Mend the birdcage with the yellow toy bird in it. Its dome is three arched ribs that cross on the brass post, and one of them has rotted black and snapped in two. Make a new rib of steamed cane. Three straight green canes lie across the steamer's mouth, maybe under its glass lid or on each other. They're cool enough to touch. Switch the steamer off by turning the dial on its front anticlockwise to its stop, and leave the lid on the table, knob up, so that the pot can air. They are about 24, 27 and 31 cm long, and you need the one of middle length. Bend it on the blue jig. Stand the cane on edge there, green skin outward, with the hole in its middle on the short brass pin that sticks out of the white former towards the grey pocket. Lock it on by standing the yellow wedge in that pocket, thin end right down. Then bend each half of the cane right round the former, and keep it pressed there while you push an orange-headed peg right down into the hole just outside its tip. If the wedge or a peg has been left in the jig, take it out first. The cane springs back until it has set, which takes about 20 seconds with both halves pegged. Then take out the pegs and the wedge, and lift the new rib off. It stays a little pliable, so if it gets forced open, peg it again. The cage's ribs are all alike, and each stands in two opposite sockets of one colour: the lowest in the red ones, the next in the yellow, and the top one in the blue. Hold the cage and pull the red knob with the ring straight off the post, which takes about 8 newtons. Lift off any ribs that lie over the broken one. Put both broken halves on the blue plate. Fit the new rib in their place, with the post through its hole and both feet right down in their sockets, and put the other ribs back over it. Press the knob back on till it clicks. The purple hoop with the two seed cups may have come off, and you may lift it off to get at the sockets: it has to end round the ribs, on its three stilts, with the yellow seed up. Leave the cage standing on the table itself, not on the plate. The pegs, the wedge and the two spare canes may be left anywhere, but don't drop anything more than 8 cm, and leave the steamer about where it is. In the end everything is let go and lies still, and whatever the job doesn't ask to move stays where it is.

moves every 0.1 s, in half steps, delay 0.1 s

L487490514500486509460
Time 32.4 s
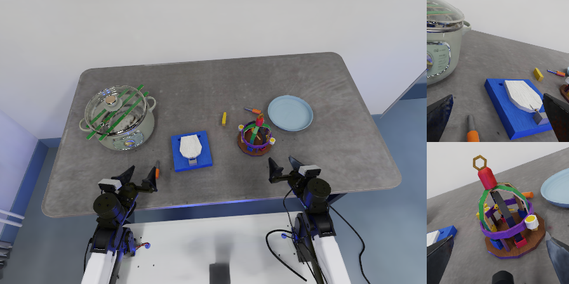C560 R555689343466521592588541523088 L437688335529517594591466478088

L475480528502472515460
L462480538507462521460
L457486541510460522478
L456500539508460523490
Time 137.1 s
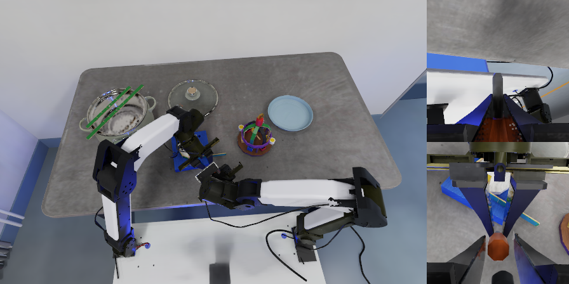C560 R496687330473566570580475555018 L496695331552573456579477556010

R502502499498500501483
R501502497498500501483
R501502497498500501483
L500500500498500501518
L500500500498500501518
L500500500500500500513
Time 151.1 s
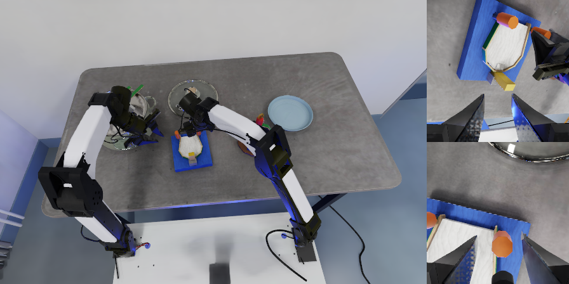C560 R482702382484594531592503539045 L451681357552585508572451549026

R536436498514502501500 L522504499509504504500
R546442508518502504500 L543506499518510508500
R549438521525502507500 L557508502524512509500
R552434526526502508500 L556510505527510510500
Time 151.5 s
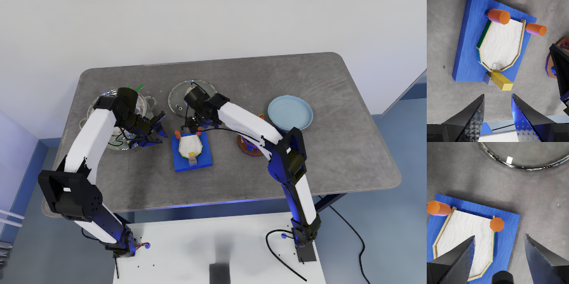C560 R486689380478589539591505540046 L458682356550586512577450540026

R551436524525502507500 L552510507527510510500
R548440519522500506500 L551506508526508508500
R553446516517500502500 L553508509527508510500
R561452514515500498500 L555510508528510512500
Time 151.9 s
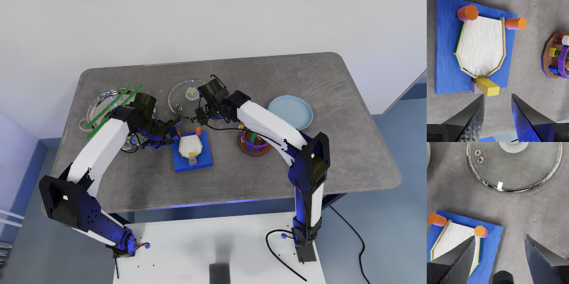C560 R494676383471582549591507542046 L468684356546586523582449525026

R561460514511500496500 L551508508527510510500
R569466512507498492500 L549506509526508508500
R576474508502498487500 L552506510526508508500
R580478503500498484500 L553504509526508508500
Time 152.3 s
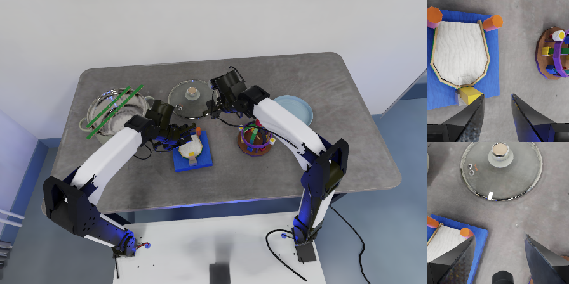C560 R505668384470580553590504544046 L478685357543584533587452511026

R580478498500498484500 L551506508527508510500
R582476495500498484500 L552508507527510510500
R581476493498498485500 L551510508527510510500
R584486489493498483500 L561512509529512511500
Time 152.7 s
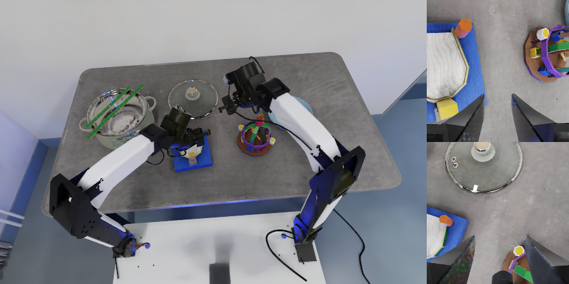C560 R519662384474581552589499546046 L488686357541581543590456497026

R585494484487496482500 L570512511535514512500
R562502488488498484500 L551508508526510508500
R549518486484498484500 L551506508527510510500
R549532486476496482500 L561508509532512512500
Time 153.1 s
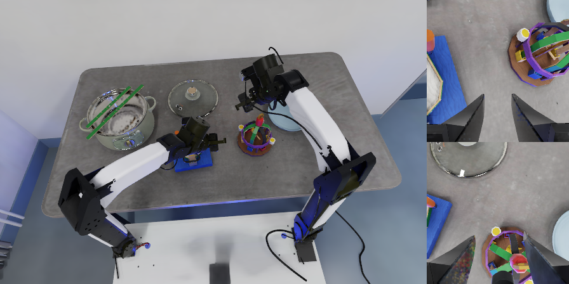C560 R529660382478586546588496548046 L498687358539575553592464483026

R542532490479498484500 L551510505524510509500
R540540486474498483500 L552506507527510510500
R539548484470498483500 L561506509533510513500
R533544486475500484500 L551506505524510509500
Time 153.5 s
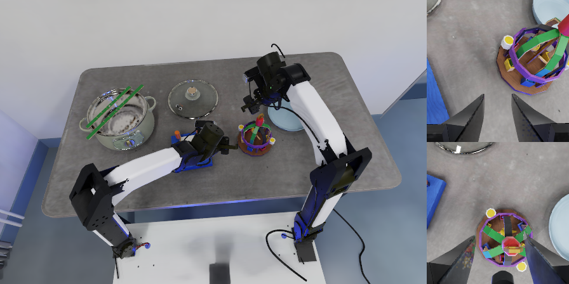C560 R535666380483593532586498551046 L509689359539568562592475470026

R537544484474500483500 L553506504526512508500
R538544485471498482500 L557504511531510510500
R534542487475498484500 L551506505526510508500
R525526491484500488500 L546504504523510508500
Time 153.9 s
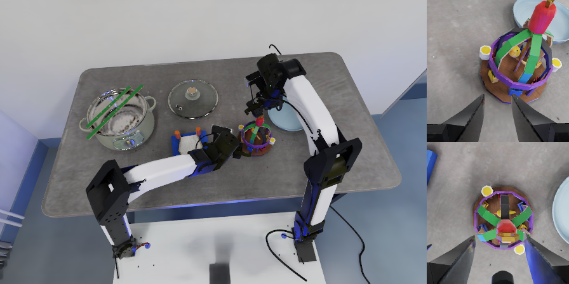C560 R540674378490598517586500552046 L519691358541561568590485459026

R515508494494500494500 L542502509523506508500
R512506498496500493500 L543506503520508507500
R511508496496500493500 L535506501516508507500
R512508498496500493500 L523502503511504503500
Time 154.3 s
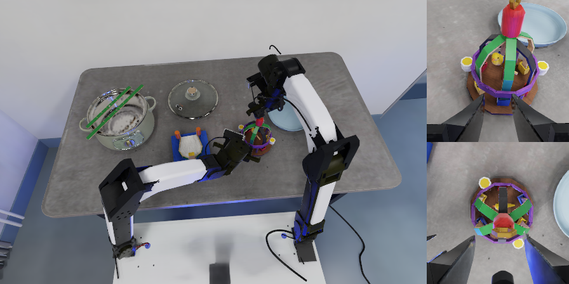C560 R540673378490598516585500552046 L526691359542554573588494454026

R512508498496502493500 L519506505508502502500
R512508498497502495500 L517510509505502501500
R512508498497502495500 L515512510505502501500
R512508498497502495500 L514510508
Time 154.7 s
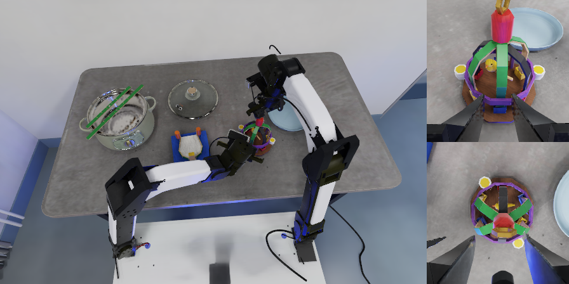C560 R540674377490598516585500552046 L529692360543552574588497452026

R511506499499502494500 L517508509505500501500
R511506499499502494500 L515510510
R512504500499502494500 L511510507504500502500
R513504499499502494500 L508508502
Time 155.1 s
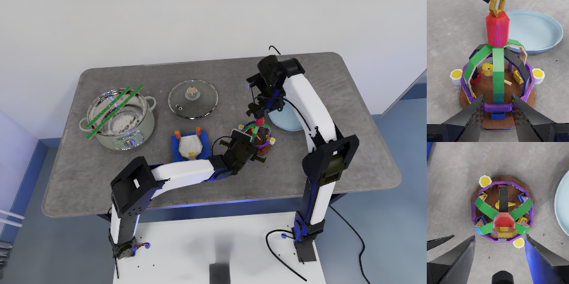C560 R540674377490598515585500552046 L531693362543550575587499451026

R513504499499500494500 L504504500
R513504499499502494500 L502506499
R513504499499502494500 L502506499
R512504500499502494500 L502506499
R513504499499502494500 L502506499
R513504499499502494500 L502506499
R513506499499502494500 L502506499
R512506498499502494500 L502506499
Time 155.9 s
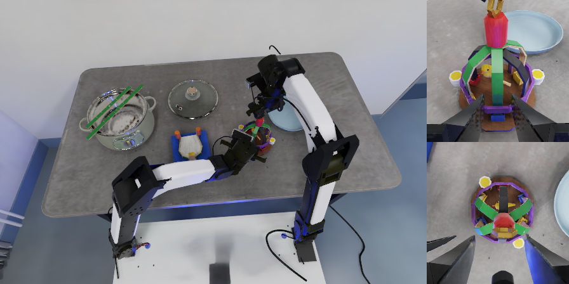C560 R540674377490598515585500552046 L531693362543550576587499451026

R512504500499502494500 L502506499
R512502500499502494500
R513504499499502494500
R512506498496502493500
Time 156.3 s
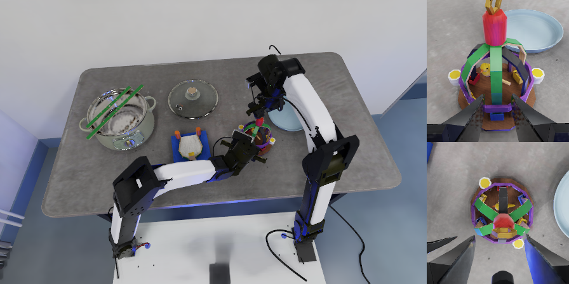C560 R540674377490598516585500552046 L531693362542550576587499451026

R512506498497502495500
R512506498499502494500
R512508498497500495500
R512504500499502494500
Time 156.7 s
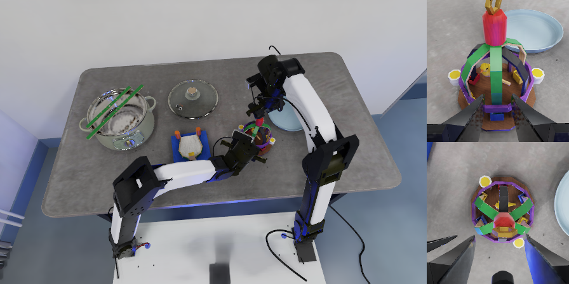C560 R540674377490598515585500552046 L531693362542550576587499451026

R512504500499502494500
R513506499499502494500
R513506499499502494500
R513504499499502494500
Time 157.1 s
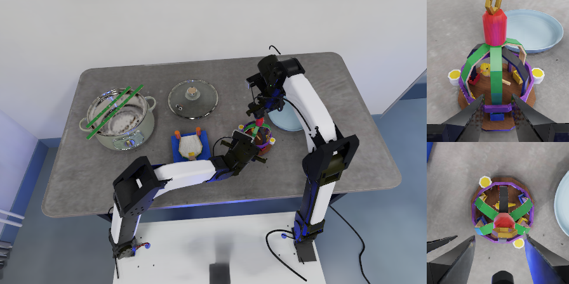C560 R540674377490598515585500552046 L531693362542550576587499451026

R512504500499502494500
R513504499499502494500
R513504499499502494500
R513504499499502494500
R513522502499500494500 L508508518509500495500
R514540504499500494500 L514518536517500490500
R511550507499500494500 L517524546523498487500
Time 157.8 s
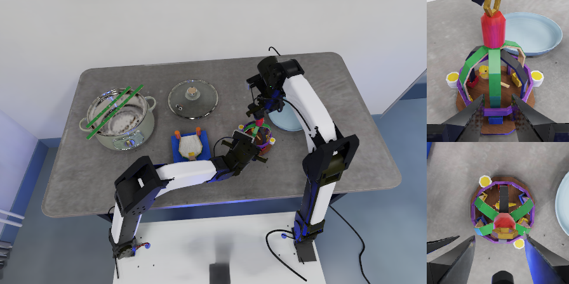C560 R540677377490598514585501553046 L533696364544546577587499451026

R510548510 L518518547526498485500
R511546512 L512504530517500490500
R511548512 L503496514510500497500
R509530508 L500490504
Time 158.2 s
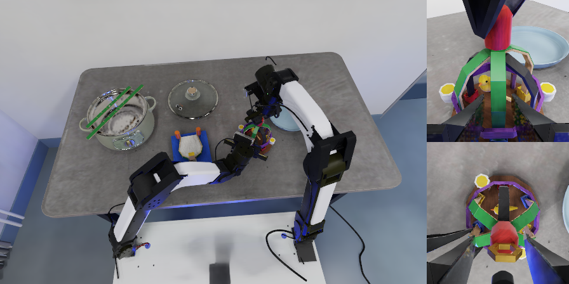C560 R540686378491599514585500553046 L535699370545535582588499452026

R510512506 L499494503
R511504503500500496460 L499498503500500500474
R512504500500500496460 L499498503500500500474
R512504500500500496468 L499498503500500500488
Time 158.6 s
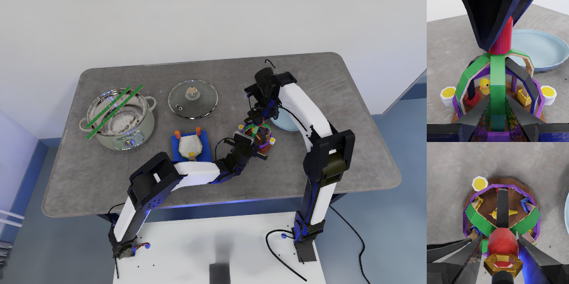C560 R540687379490598515585500553026 L535698370545534582588499452013

R511504499499500494475 L501498502500500500488
R512504498499500494475 L501498502500500500488
R512504498499502494475
R512504498499502494490 L494518497497502506490
R512504498499502494490 L489536493493502511490
R512504498499502494490 L484554488488502516490
R512504498499500494490 L482570485485504522490
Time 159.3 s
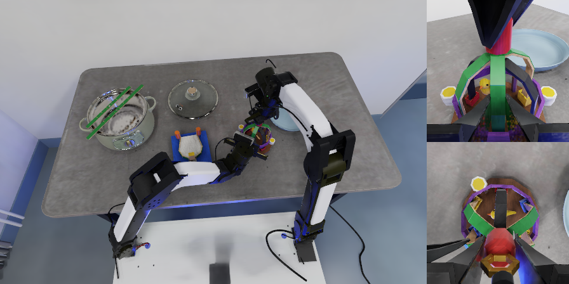C560 R540687379490598515585500553026 L535698370545534582588499452013

R510496501500500496490 L477586481481504527490
R509488504503502498490 L473604476478504533490
R507482505505502497490 L471600477478504531490
R505476509508500498490 L471598477478504531490
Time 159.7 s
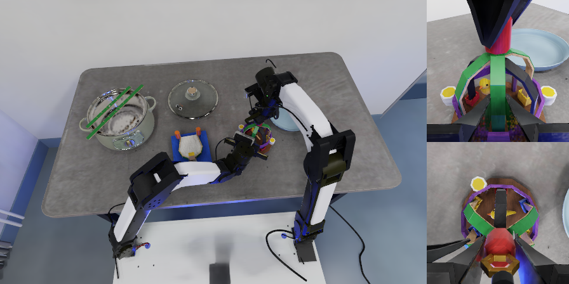C560 R540687379490598516585500553026 L535698370545534583588500452013

R506466506505502497490 L471598477478504531490
R507462505 L471598477478504531490
R510464501500502496490 L471598477477504529490
R511470499497500495490 L471598477479504528490
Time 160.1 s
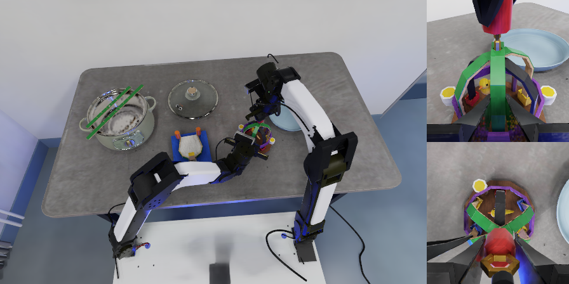C560 R540679381489598519585499553026 L535698370545534583588500453013

R511490491492500493490 L471598477478504531490
R511504491493502495490 L471598477478504531490
R510508494495502496490 L477574483483504523490
R508506498 L481556488488504516490
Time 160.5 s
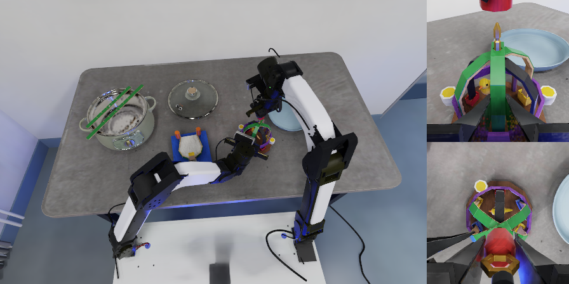C560 R540678380490598517585499553026 L535698370545534583588500453013

R508504498 L485544490491502512490
R508504498 L485544490489502513490
R508506498 L489536493491502512490
R508506498 L492528493493502508490
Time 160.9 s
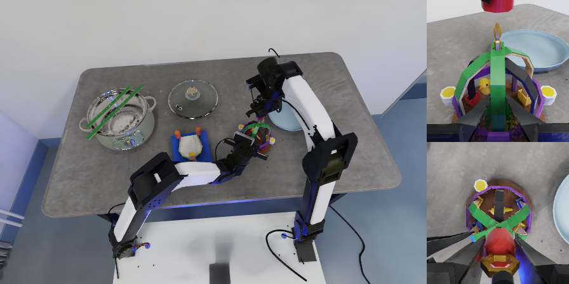C560 R540678380490598517585500553026 L535698370545534583588500453013

R508504498 L494520494495502507490
R507504501 L495516496496502505490
R507504501 L498512497496502505490
R506504499 L500508496498502504490
R508504498 L501502497498502501490
R508504498 L502498499
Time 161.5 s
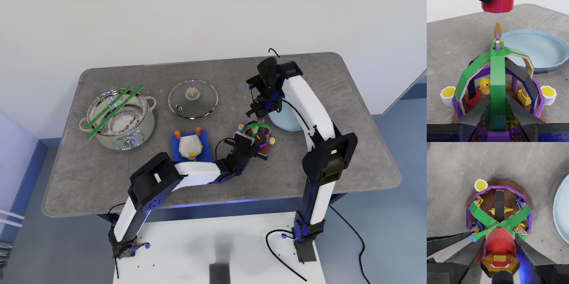C560 R540678380490598517585499553026 L535698370545534583588500453013

R508504498 L503498498
R508504498 L501498497500502500518
R508506498 L501498497499502498518
R506504499 L502498496499502498515
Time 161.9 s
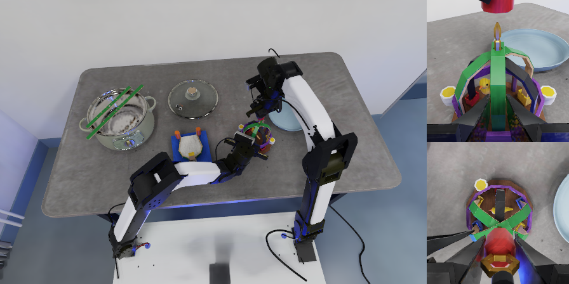C560 R541678379491598516585499553026 L535699370545534583588500452028

R504504500 L503496498
R503502501 L503496498
R503502501 L503496498
R504502500 L503498498
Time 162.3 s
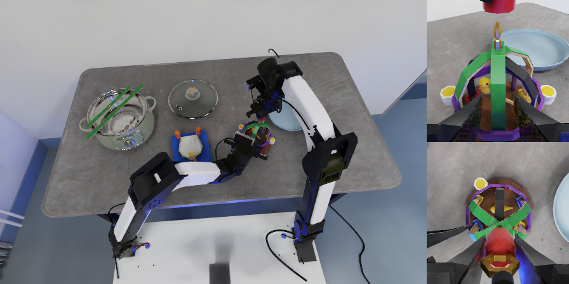C560 R541678379491598516585499553026 L535698370545534583588500452030

R504504500 L502498496
R504504500 L502498499
R504504500
R503502501
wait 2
R503504501
R503504501
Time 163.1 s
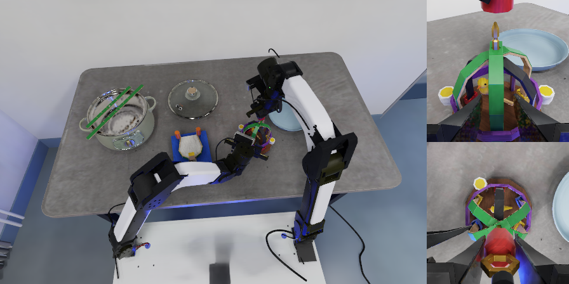C560 R541678379491598516585499553026 L536698370546534582588499452030

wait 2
L481488479500500500508
L464476456500498500508
L460470449
R499498478499496498490 L448472474498492501500
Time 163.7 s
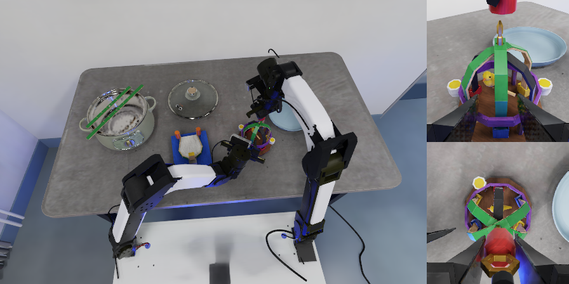C560 R541678379492598516585499553026 L531695363546535582587499451038

R498494453499494498490 L432478497494486501500
R499488441503492501490 L420480509492480502500
R495486464504494502490 L447490507495486503500
R497512470503494501490 L448498506495488503500
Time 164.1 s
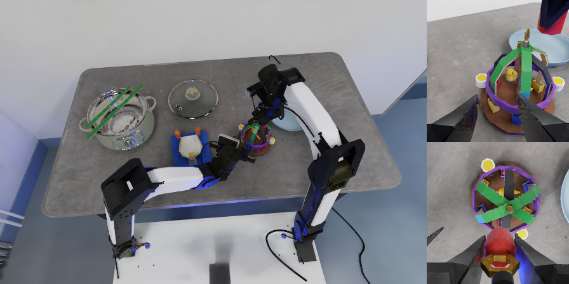C560 R542678370492599515583499555026 L519690363539538584591498459038

R499538462501494502490 L434502505493486504500
R498544453501492502490 L418498510493482504500
R495546459505492504490 L418498510492482502500
R494552462505492504490 L418504510490482503500
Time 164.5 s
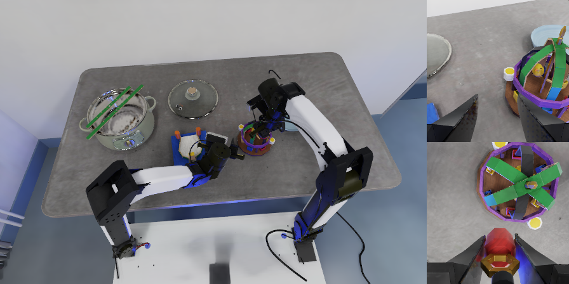C560 R542686362493599512582499558026 L508690364532542585594498466038

R493554463505494504490 L417506508490482503500
R494530481505496504490 L449504504495488503500
R492532486505496504490 L449506504495490503500
R495546482505496504490 L436508504495486503500
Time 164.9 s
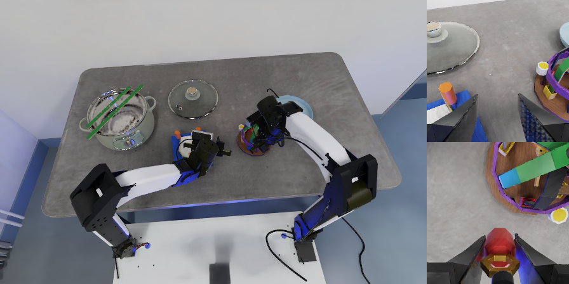C560 R542696356492599512580499560026 L496691366524546586597497475038

R494562473502496503490 L418508510492482502500
R493534488504496502490 L450504505494490501500
R492534493505496504490 L451508503494490501500
R492546491505498504490 L439512502492488502500
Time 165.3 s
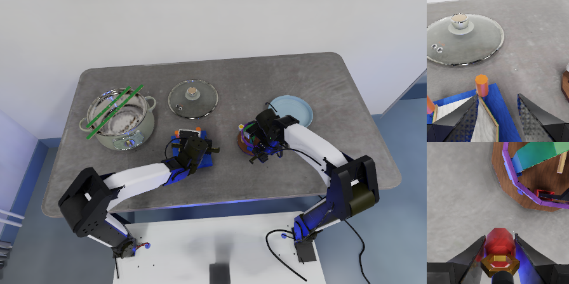C560 R542706351491599512579499562026 L483692367516550585599498483038

R495560482 L422516508493484504500
R492546493 L426520508492486502500
R492532502505498504490 L437522503492488502500
R492522507 L449520504494490501500
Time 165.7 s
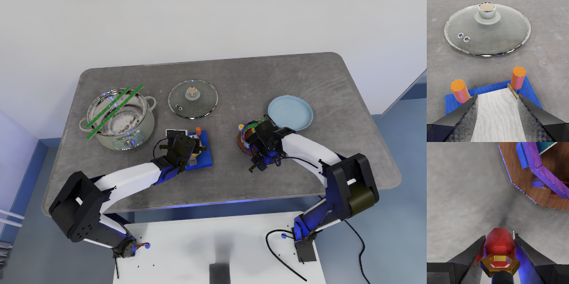C560 R543716348491599512578499563026 L469695368506555584600498493038

R496518505 L460516502497492502500
R495514503 L467512503498494501500
R495508503 L483502503
R495500503 L488502507500498500500
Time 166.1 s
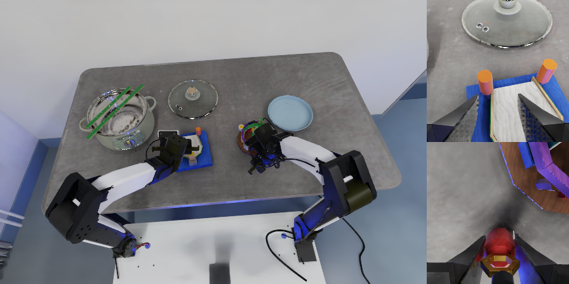C560 R542720348491599513578499563026 L463698368502557582600499498038

R495498503 L490506510
R497498502 L488508511500498500500
R497496502 L492510509
R496496500 L492510509499498503500
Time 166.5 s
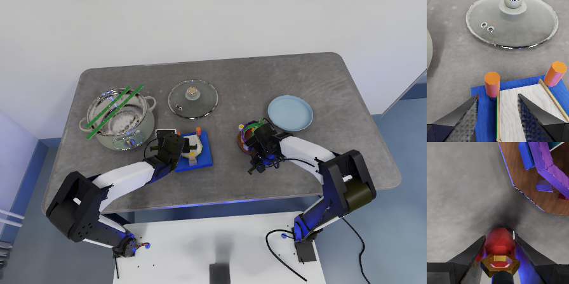C560 R542720348490599513578499563026 L461699370502557582600498499038

R496496500 L492510509
R496498500 L492508509
R496496500 L495504507
R497496502 L498502504
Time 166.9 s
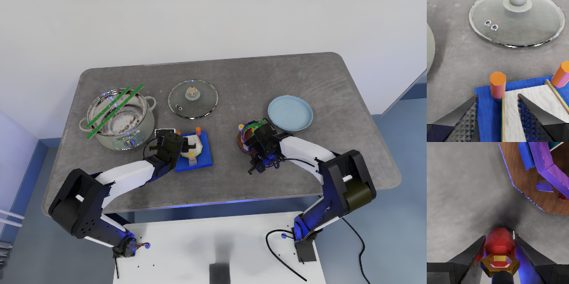C560 R542720348490599513578499563026 L460701371500557582600499500038

R497496502
R497496502
R496496500
R496496500
R497498502
hold
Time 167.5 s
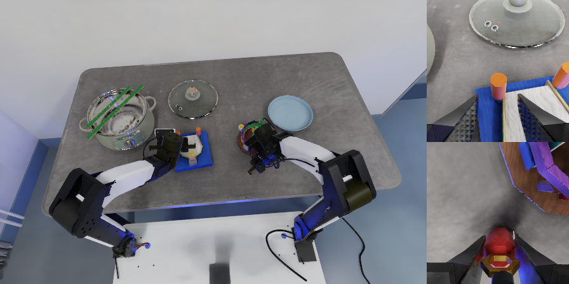C560 R542720348490599513578499563026 L459701372501557582600499500038

R498496501
R498498501
R496498500
R496498500
R498498501
R498496501
R497496502
R497496502
R498496501
R497498499
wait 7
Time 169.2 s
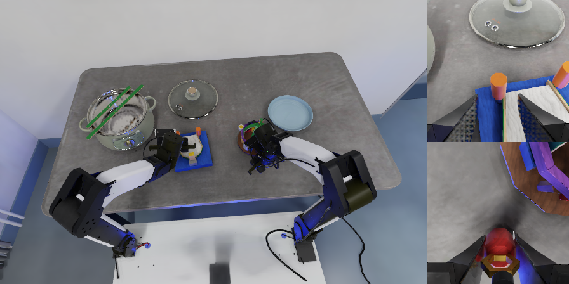C560 R542720348489599513578500563026 L459701372500557582600499500038

hold
R500502500
R501506502
R498506501500500500521
R498504501500500500521
R500502500499500498518
hold
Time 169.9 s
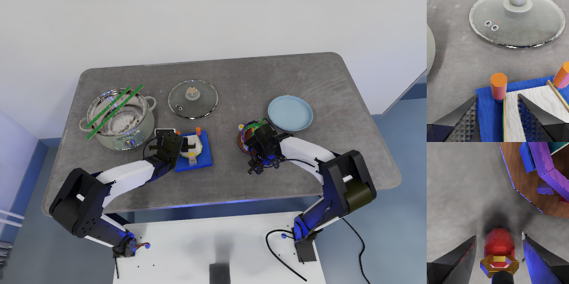C560 R542720349489598514577500563045 L459701372500557582600499500038

hold
R503504498
R503504498
R509456492
R516408488500500500500
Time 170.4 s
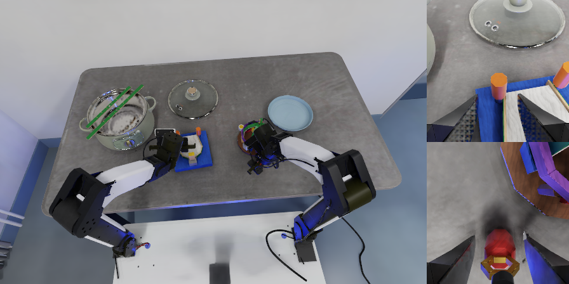C560 R542718348489599513577500563046 L459701372500557582600499500038

R526382501505492504500
R534388511504486507500
R542412525506478510500
R545430534511472515500
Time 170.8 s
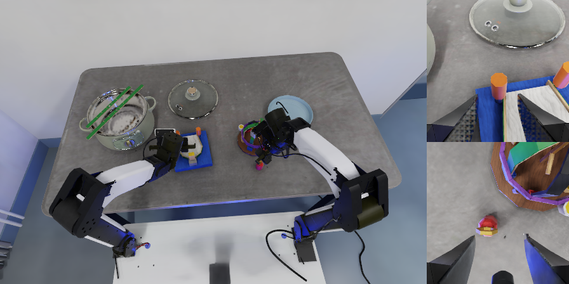C560 R547696353483597519574500567046 L459701372500557582600499500038

R547456542514468517500
R545470546517464518500
R527486531511472512500
R520506528511476512500
